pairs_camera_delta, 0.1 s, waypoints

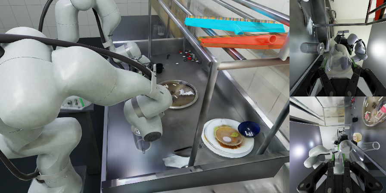R -15 -60 972, -12 -61 78, -1 79 61, 30. L -22 -70 1055, 13 60 -79, 1 -80 -60, 82. Camera 850, 1 -79 -61

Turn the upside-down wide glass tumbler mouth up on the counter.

R: position x=+0 y=+0 z=+0 rotation rx=-0.5 ry=+0.2 rz=-0.4 grip=-30 | L: position x=+0 y=+0 z=+0 rotation rx=-0.2 ry=+0.1 rz=+0.0 grip=-40
